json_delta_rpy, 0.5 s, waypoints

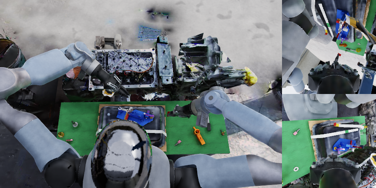R 299 -173 686, 5 53 -84, 10 84 54, 2. L 351 37 788, -45 -80 -40, 86 -27 -44, 14. Camera -28 -38 1726, 38 1 -92, 6 -100 1

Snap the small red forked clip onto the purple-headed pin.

{"right": {"position": {"x": 6.6, "y": 32.0, "z": 32.5}, "rotation": {"roll": 1.2, "pitch": -19.6, "yaw": 26.4}, "grip": 0.00}, "left": {"position": {"x": -3.3, "y": -5.1, "z": -1.6}, "rotation": {"roll": -0.1, "pitch": 0.1, "yaw": -0.1}}}
